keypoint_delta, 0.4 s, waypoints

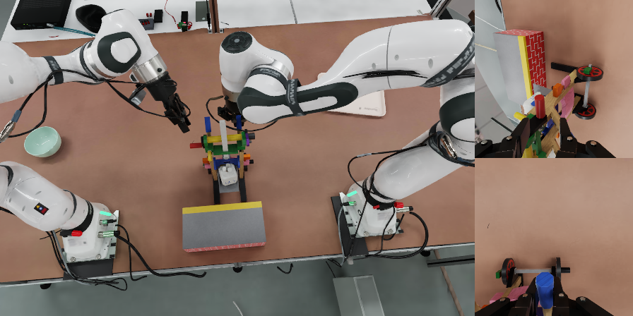R -5 792 502, 1 100 4, 100 -1 9, 19. L -175 749 462, 39 80 -45, -7 51 86, 38. Camera 1050, -1 91 42, 100 1 0

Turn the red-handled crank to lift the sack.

R500500500515500501484500498 L482493497500498497499503505
